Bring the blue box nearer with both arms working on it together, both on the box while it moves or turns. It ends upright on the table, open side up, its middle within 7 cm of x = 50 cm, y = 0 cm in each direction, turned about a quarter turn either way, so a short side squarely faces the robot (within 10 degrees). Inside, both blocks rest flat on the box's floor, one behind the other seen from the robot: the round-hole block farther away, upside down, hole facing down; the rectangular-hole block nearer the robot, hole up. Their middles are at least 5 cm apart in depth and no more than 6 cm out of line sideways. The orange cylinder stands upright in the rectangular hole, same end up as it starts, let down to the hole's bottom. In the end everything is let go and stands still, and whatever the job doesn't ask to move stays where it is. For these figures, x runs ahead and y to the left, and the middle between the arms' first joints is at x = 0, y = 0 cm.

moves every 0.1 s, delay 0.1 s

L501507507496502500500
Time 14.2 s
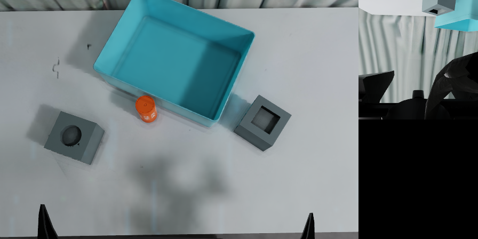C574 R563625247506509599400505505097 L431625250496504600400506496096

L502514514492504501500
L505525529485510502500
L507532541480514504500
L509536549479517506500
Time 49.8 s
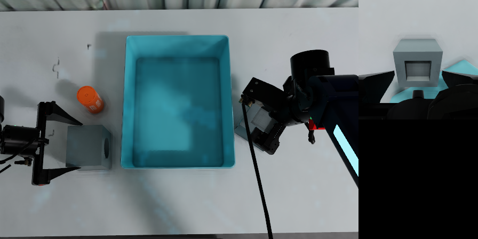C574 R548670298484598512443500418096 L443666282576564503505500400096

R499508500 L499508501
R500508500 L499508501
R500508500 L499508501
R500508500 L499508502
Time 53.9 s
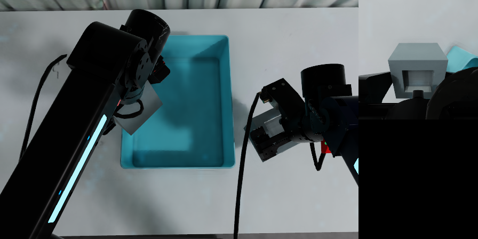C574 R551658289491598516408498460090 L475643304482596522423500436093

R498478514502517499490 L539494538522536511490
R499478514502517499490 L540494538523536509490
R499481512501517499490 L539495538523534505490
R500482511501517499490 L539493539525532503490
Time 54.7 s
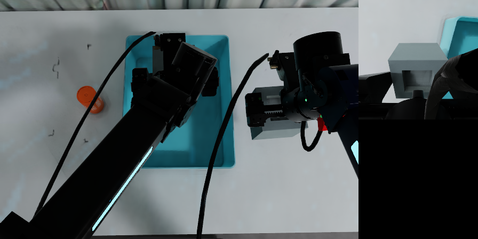C574 R547646297497598519400498495090 L496661321498580560400498498093

R503493505501505498490 L507535512507501497490
R504495504502503498490 L507524512507500497490
R503495504503502498490 L507511513507500497490
R503495504503501498490 L506505512507500497490
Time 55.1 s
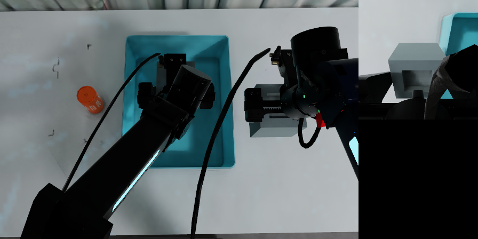C574 R547646297498598518400498499090 L496677321499579561400499499093

R503495505503501498490 L505501509505500498490
R504494505503501498490 L503501507504500499490
R503494504 L502500505
R502495503 L502499504
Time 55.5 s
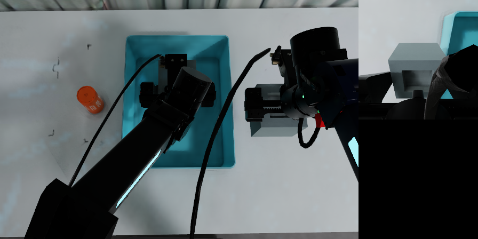C574 R548645297500598519400500499090 L497677323499578563400500499093

R501497502 L502499504
L502499504
L502499503
L502499502
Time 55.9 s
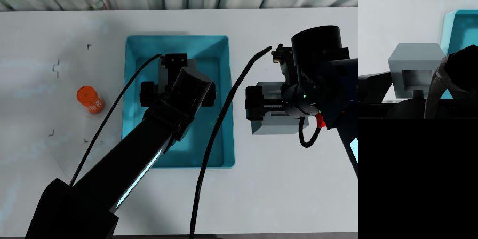C574 R548644298500598520400500499090 L497677323499577564400500499093

hold
hold
hold
L501499501500500499514
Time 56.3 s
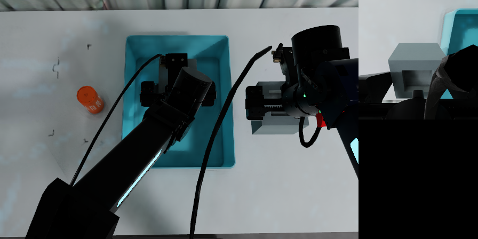C574 R548644298500598520400500499090 L497677323499576564400500499093

L501500501500500499505
L501492500
L500485499
L497469498
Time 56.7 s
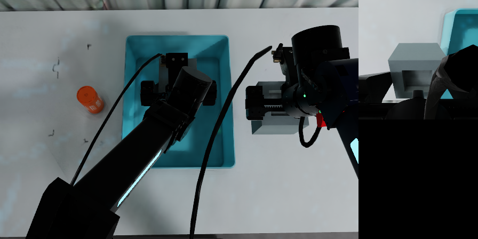C574 R548644298500598520400500499090 L497676324500576565400501499096

L496455498
R492496500 L482454496496500501500
R483492499 L468461493492501501500
R461492497 L446477488487501502500
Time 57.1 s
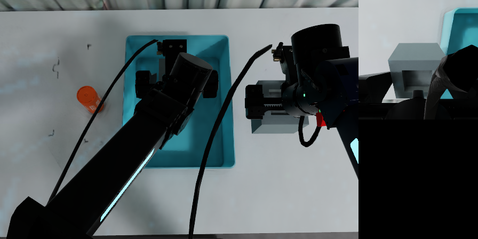C574 R546642298500598522400500500090 L494660323501578563400502500096

R445495494 L431486487485501502500
R433504493 L427491485482502503476
R430513492 L429490483479503502476
R434521493497502500490 L434498482478504502487
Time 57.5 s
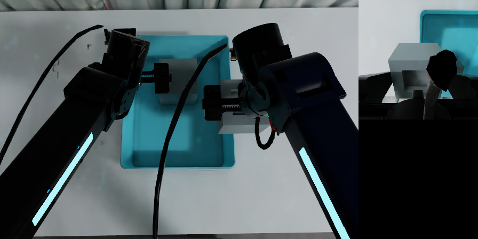C574 R522642296499598522400500498090 L466655319499589546400500498074

R438525494 L438506481478504501500
R451538496 L451523483482504501500
R462549497 L461535484485503501500
R476553499 L480530489490503501500
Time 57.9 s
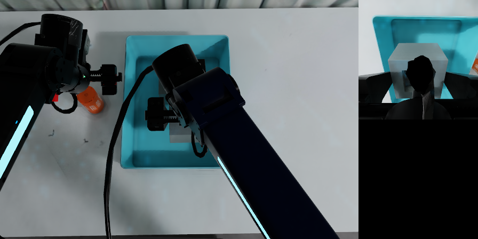C574 R500654294499598520400499498090 L445661315500596526400500500073

R486551500 L491519493494502500500
R494541501 L499507495497502499500
R499534502 L500502496
R501527501 L500500497
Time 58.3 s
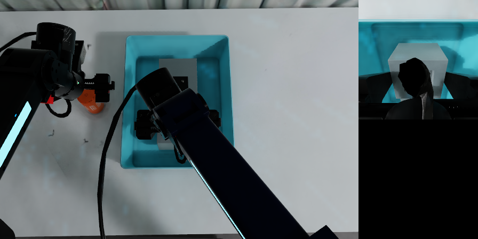C574 R496669294499598520400499500090 L443666314500597522400500501073

R501524500 L500500496
R502517499 L500500496
R502512498 L500500496
R502508498 L500499497
